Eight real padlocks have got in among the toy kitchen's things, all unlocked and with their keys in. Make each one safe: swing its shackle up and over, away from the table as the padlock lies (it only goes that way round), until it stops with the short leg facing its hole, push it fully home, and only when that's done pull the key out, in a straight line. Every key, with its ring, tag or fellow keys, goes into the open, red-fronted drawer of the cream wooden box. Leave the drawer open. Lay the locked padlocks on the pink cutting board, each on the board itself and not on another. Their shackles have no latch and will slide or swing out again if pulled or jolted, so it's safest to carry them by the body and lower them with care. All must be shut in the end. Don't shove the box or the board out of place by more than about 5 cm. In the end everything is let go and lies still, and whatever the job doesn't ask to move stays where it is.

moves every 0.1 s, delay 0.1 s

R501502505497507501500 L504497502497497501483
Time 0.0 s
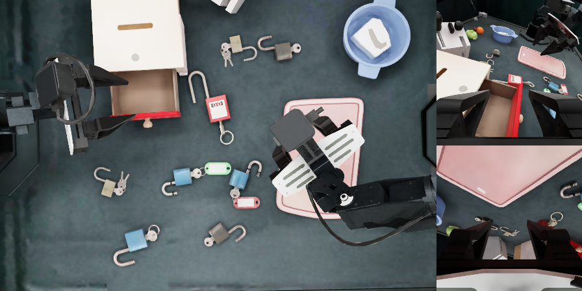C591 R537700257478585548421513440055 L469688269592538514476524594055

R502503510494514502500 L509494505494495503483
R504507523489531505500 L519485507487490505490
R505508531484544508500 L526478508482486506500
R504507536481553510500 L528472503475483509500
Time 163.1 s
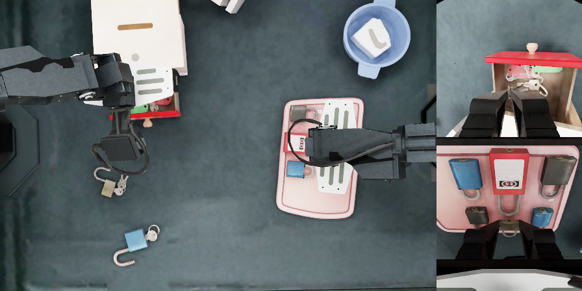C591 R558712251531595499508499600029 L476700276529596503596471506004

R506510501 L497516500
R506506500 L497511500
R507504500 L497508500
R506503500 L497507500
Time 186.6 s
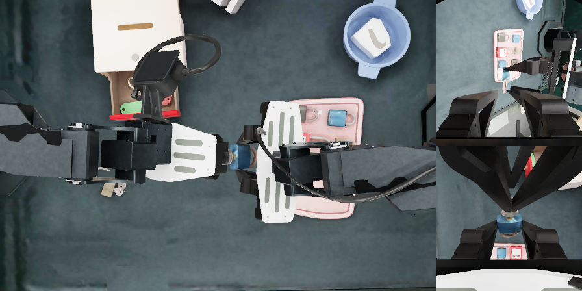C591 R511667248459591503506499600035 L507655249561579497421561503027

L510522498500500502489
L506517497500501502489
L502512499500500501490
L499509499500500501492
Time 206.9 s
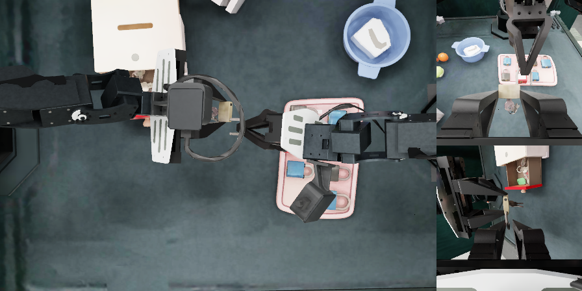C591 R512668258417556504556583491007 L507671263580560496505500600029

R498495502488509501495
R498494501477515502500
R498496502462525503500
R498495504452532504500
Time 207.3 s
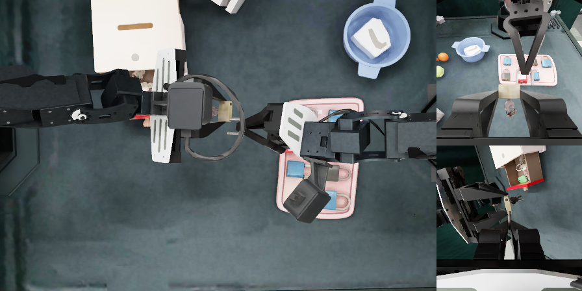C591 R511666259417555504549577460001 L506671263580560496505500600029

R498496505448535504500
R499497506447535504504
R499498506447535504500
R500498507447535504500
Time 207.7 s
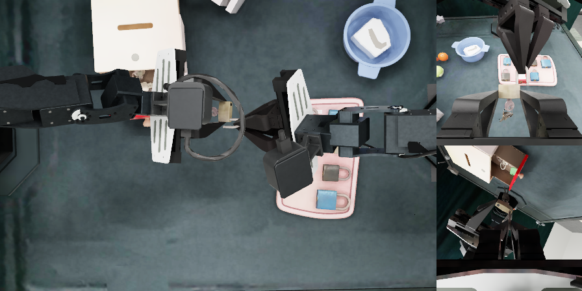C591 R510665260416555504520537409001 L507671263580560496505501600029

R501501507447535503500
R501501506447535504500
R502503506447535504500
R503504506447535504500
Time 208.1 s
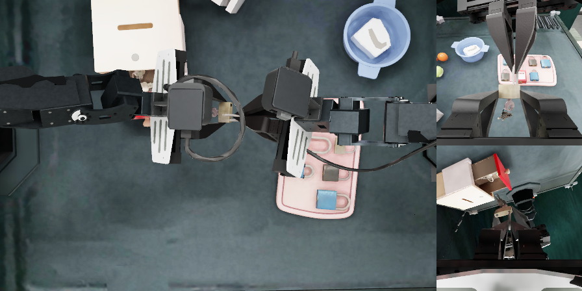C591 R510665262416555504475468409001 L507671263580560496505500600029

R503504504449534504500
R504505503450533504500
R504504503455530504500
R504504502460527504500
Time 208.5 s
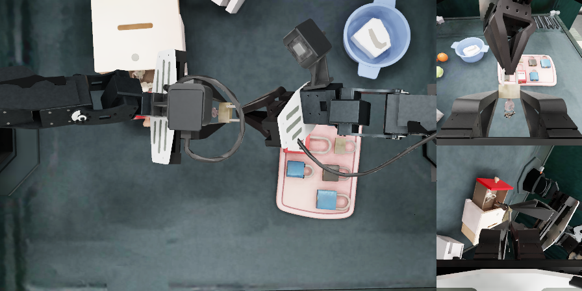C591 R511666263417555504447422468001 L507670263580560496505500600029

R503503500471519503500
R502501500480514503500
R500502500489507502500
R498502500495503501500
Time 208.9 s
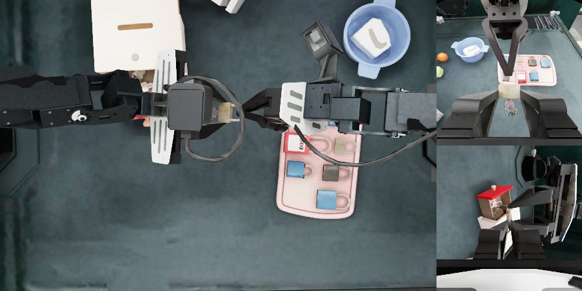C591 R511667264416554504446416511002 L507670263580559495505500600029

R496504501498501500504
R495505500
R495504500
R496503500
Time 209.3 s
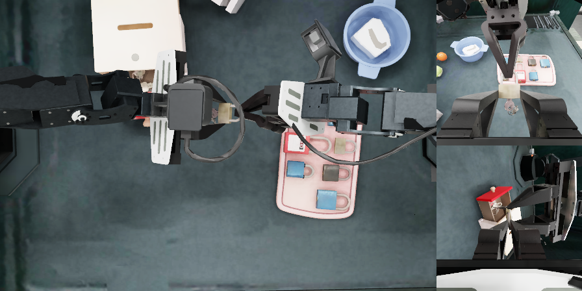C591 R510668263416554504447416515002 L506671263580560495505501600029

R496503500
R496502500 L501499501
R497502501 L501499501
R497501501
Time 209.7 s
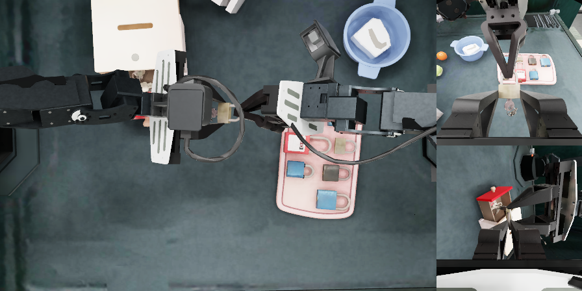C591 R510668264416554504447416515002 L506671263580560495505501600029

R497502500 L501499501
R497501500 L502498501
R497501500 L501498500
R497501500 L502498501
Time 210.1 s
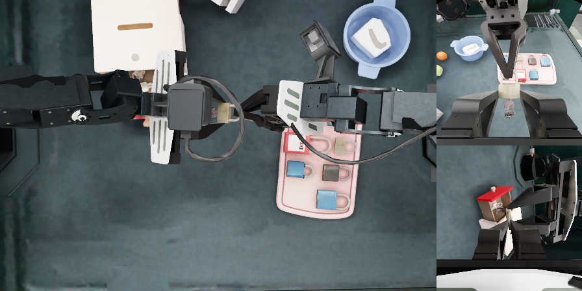C591 R510668264416554504447416515002 L506671263580560495505501600029

R497501500 L502499501
R497502501
R497501500
R497501500 L501499501
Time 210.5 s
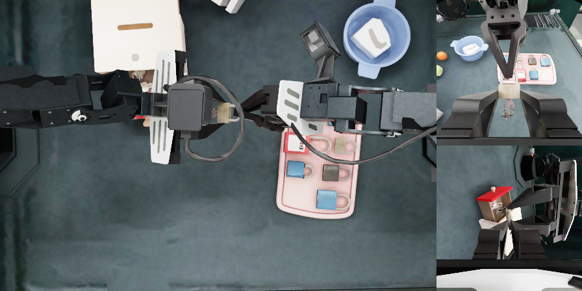C591 R510668264416554504447416515002 L506671263580560495505501600029

R497501500 L501499501
R497501501 L502498501
R497502500 L501499501
R497501501 L501499501
R497502500
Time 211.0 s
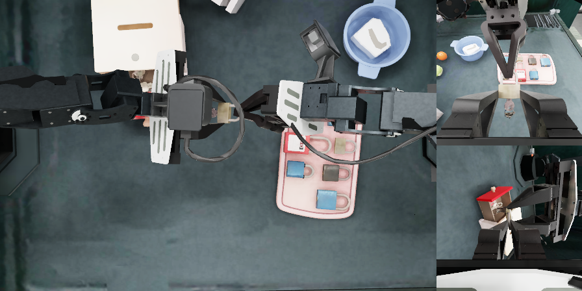C591 R510668264416554504447416515002 L506671263580560495505501600029

R497501500 L502498500
R497502500 L501499501
R497501501 L501499501
R497501501
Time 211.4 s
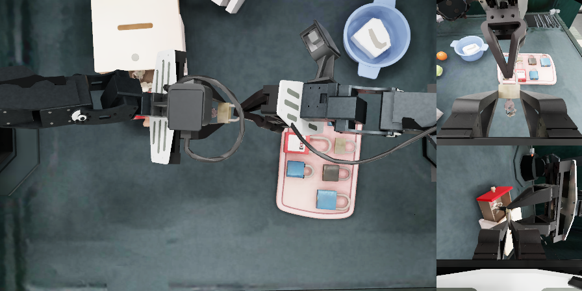C591 R510668264416554504447416515002 L506671263580560495505501600029

R497502500 L502498500
R497502500501500500536
R497501500501500500536 L501499501
R498498500502499500523
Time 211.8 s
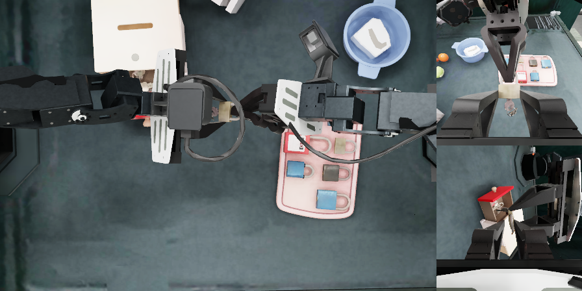C591 R510670264416555504447417517032 L507670263581559496505500600029

R498497500502499500505 L499503498
R498496500 L498503498
R499498499 L499502499
L499502499
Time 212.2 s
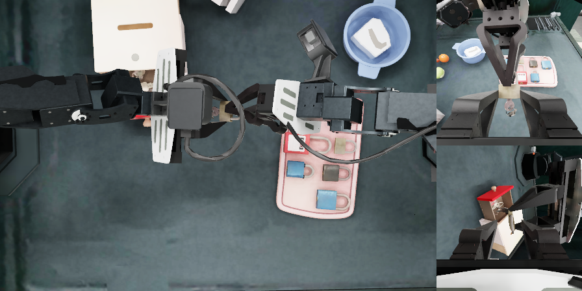C591 R509669264416555505447417515037 L507670263581559496505500600029

R505496499
R509492498
R516485497500499499500 L500501499498499500490
R522483497500499497500 L500501499495498501490
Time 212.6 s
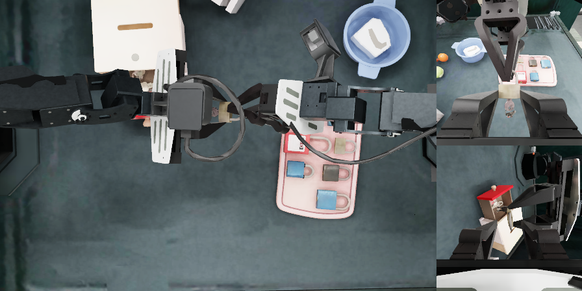C591 R511667264417555505446417515037 L507670263580559496505501600029

R517483498502497488500 L501501497482489504490
R509483499505494479500 L502501496470480507490
R503485500505494479500 L502501495463473510490
R501490501504495482500 L502501494460470511490
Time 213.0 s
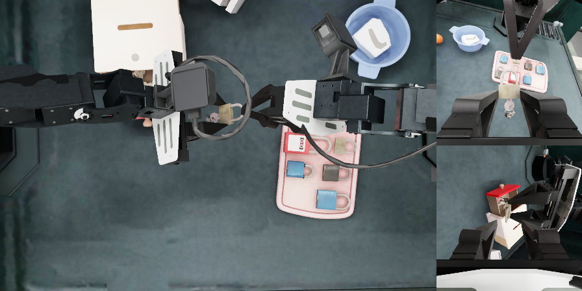C591 R515661263426567503433426509037 L507670262579562493487527595029

R501494501502497490500 L502501494460468512490
R501498501501499496500 L502501494461468513490
L501501494462467513490
L501500494463466513490
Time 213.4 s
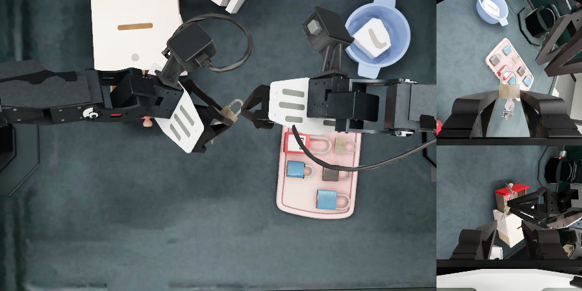C591 R515660263434575503425434505037 L508670262572568491443567547029

L500501495465464514490
L500501496466464514490
L499501497468462514490
L499501498468461514490
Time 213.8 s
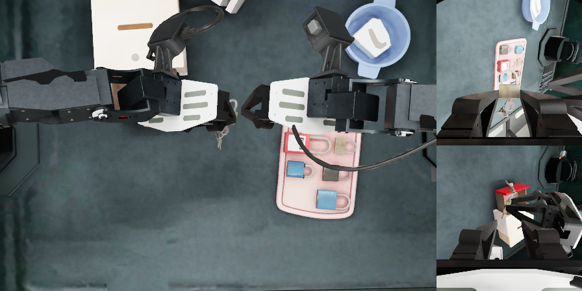C591 R516660263435576503425435505037 L508670262567574491426566488029

L499501500470459513490
L498501500471458513490
L498501501472457513490
L498501501473456513490
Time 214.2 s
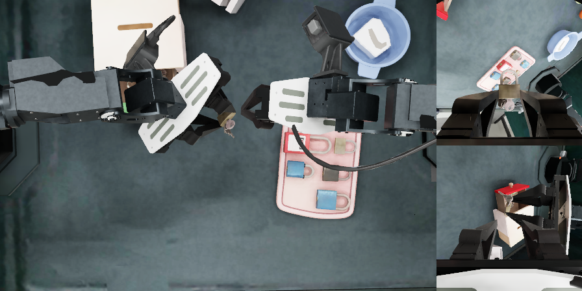C591 R516660263435576503425435505037 L508671264559580494442537427029

L497501503475457511490
L497500503478459510490
L497501501486473507490
L498500499493486504490
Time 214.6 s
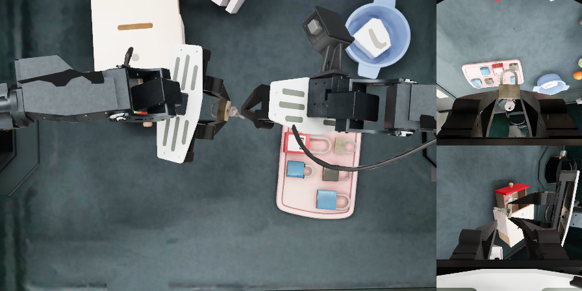C591 R516660263435576503425435505037 L506671266552585498488505401029

L499500498498495502490
L499500497
L500501496
L500501496
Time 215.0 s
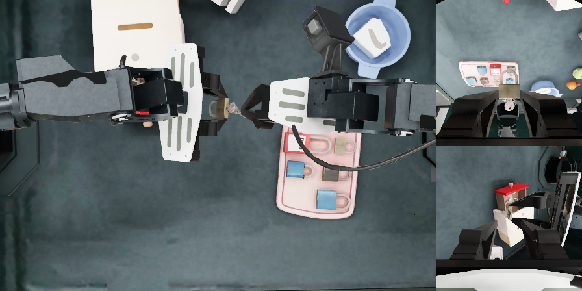C591 R516660263435576503425435505037 L506671266550586499496501400029

L499500497
L500500497
L500501498
hold
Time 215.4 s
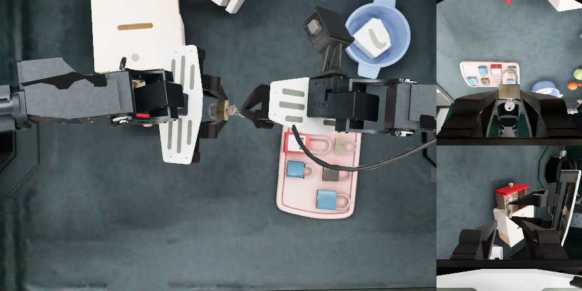C591 R516660263435576503425435505037 L506671266550587499496501400029

hold
hold
R494506500500500500494
R489512501500499500494
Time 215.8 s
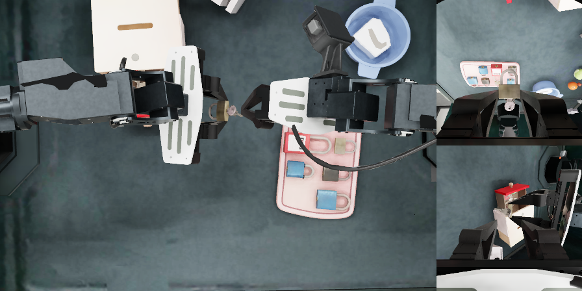C591 R515660263435576503425435505036 L506671265550587499496501400029

R485517501500499500489
R484517502501499500489
R485517502501500500489
R487514502501500500489
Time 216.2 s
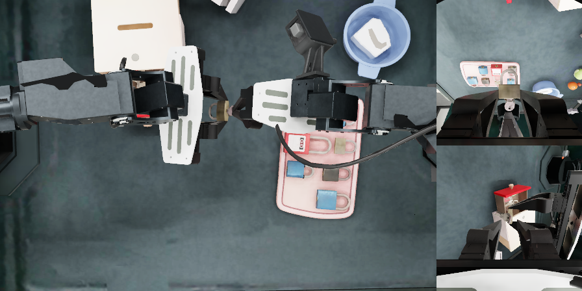C591 R511665264435576503424435505022 L506671265550587499496501400029

R491508501500500500489
R495503500500500501491
R497501500500500501494
R498501500500500500495
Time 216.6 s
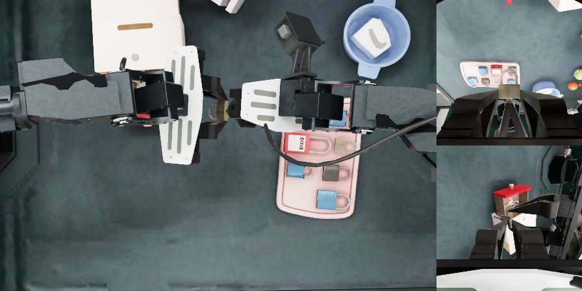C591 R508668264435576504424435504006 L506671265550587499496501400029

R499501500500500500495
hold
hold
R500501499
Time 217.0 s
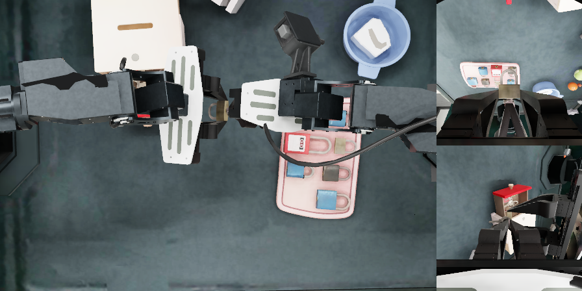C591 R508668264435576504424435504002 L506671266550587499496501400029

R503497499500500500504
R506494500
R510489498
R514483498
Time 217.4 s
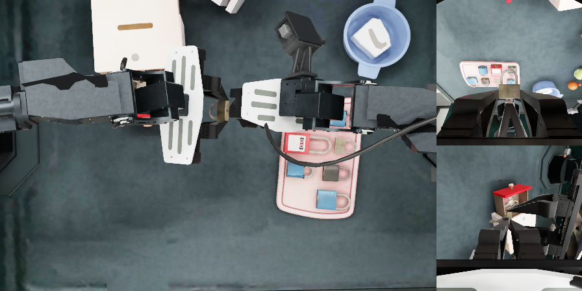C591 R509667264435576504424435504002 L507671266551586499496501400029

R518477498
R520475498
R515481499
R509488499
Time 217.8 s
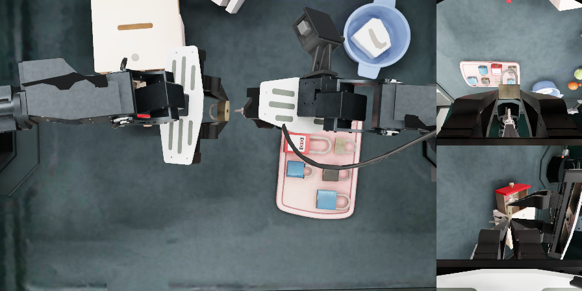C591 R514662264435576504424435504002 L506671265550586499496501400029

R505493499
R503494499
R503496499
R502496500
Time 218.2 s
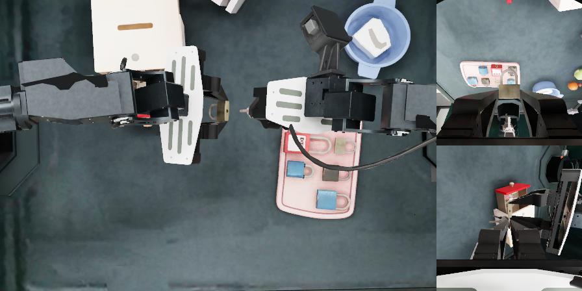C591 R515660264435576504424435504002 L506671265550587499496501400029

R502496499
R502498500
R501498500
hold
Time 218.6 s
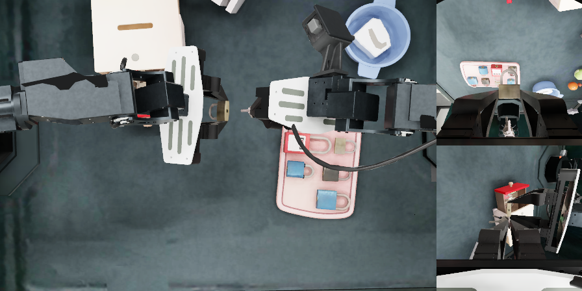C591 R515659264435576504425435504002 L506671265550587499496501400029

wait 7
R500500500500500500490 L497500496504508499490
L495500492508515499490
L490500483517532497490
L485502476524545496490
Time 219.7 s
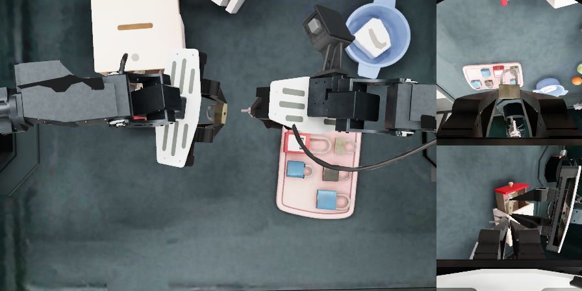C591 R516659264435576504424435504002 L505671264550586498483508402029

L482502473528552495490
L480503473530555495490
L479504474532556494490
L478505475532557494490
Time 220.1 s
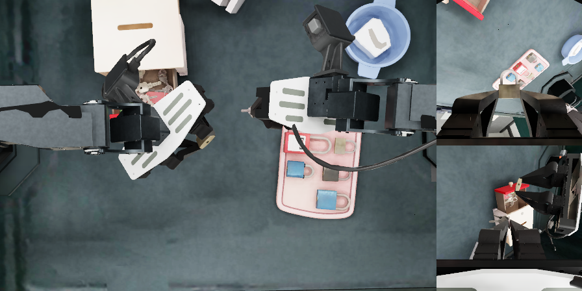C591 R516659264435576504424435504002 L499671254552585495429540442029

R494499500499499499499 L477505476532557493490
R487500502500499497499 L477507478532557493490
R471501506500498494499 L477507478532557492490
R458503510500498491499 L477507480533557491490
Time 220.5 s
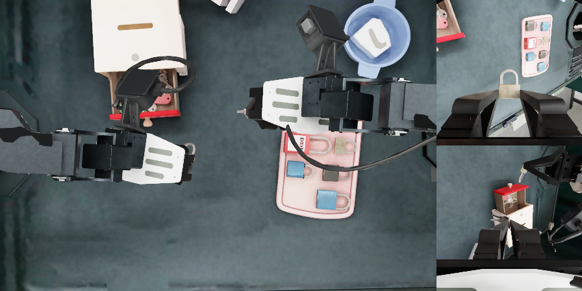C591 R513659263436577503423436504002 L491672244553584491419554522029

R450509513500498489499 L476508481533556491490
R448512515500498488499 L476509482533556490490
R450518517500498488499 L477509484532554490490
R453522517500498488499 L478510485531552491490
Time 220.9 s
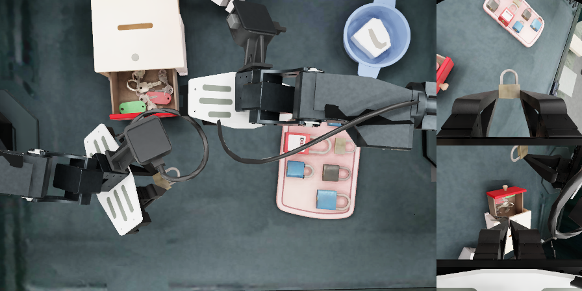C591 R495662265447585501415447500002 L482675236554583488465536587029

R458528517500498488499 L485508489523538493490
R461532517500497488499 L490507493515526495490
R466537517499498489499 L496505497508513497490
R469541516499498490499 L500504499503505499490
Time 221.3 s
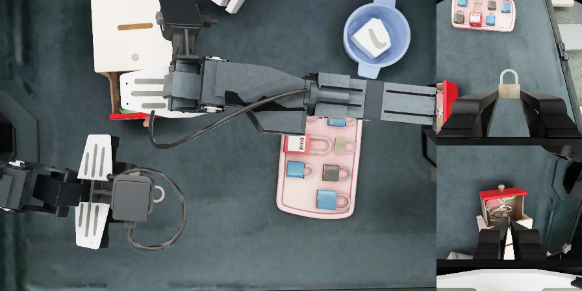C591 R478676268463593499407463496002 L476677232555582486510510599029

R475542515499498492499 L502503499
R478544513499498494499 L502503499
R482540511 L502503499
R485537511 L502503499
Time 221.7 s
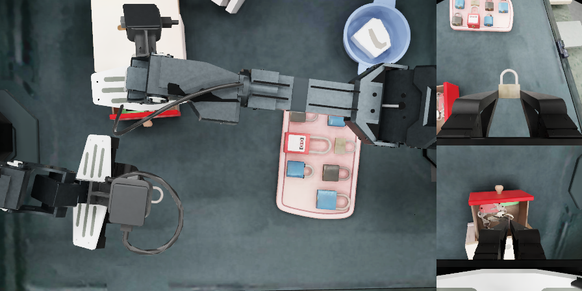C591 R471692270472596497404472493002 L476677232555582485511510599029

R489528510 L501503500
R492522508 L501503500
R496512508 L501503500
R499508508 L500502499
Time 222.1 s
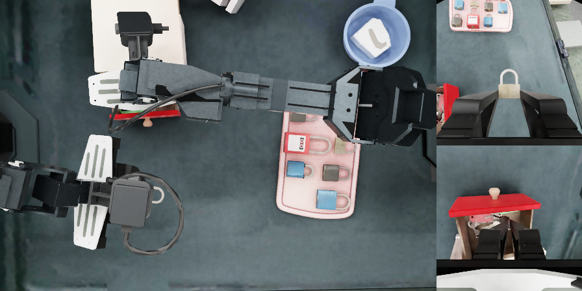C591 R466703271472596497404471493002 L476677232555582485512509599029

R501503507
R502500507
R503499507
R503497507
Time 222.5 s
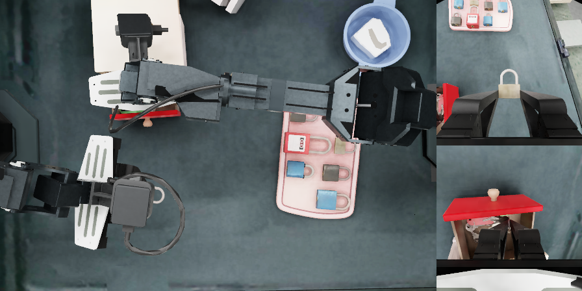C591 R466706271471596497404471493002 L476677232555582485512509599029

R502497507
R502495507
R501495506
R501496504
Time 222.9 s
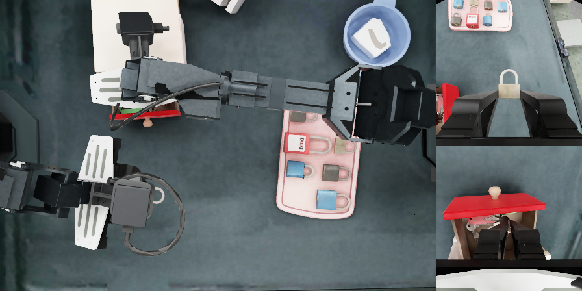C591 R466706272472596497404472494002 L476677232555583485512509599029

R500494501
R500495500
R500495499
R499495500
R499495499
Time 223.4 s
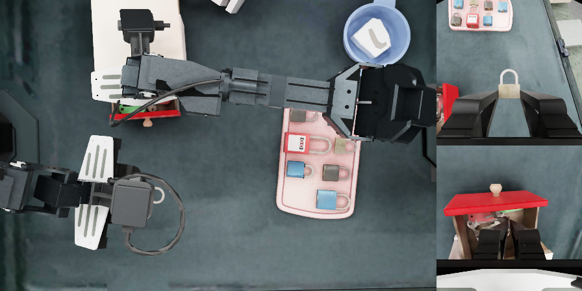C591 R467706273472596497404472494002 L476677232555583486512509599029

R499497500
R499497500
hold
R500499499500500500515 L507499499501500500490
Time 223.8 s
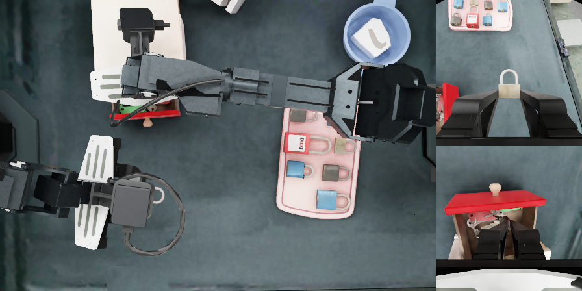C591 R467705273472596497404472494002 L476677232555583486512509599029

R500499499500500500515 L513498498
R500499499500500500510 L527495494501500502490
L538494493502499503490
R500494499 L550498492502499505490
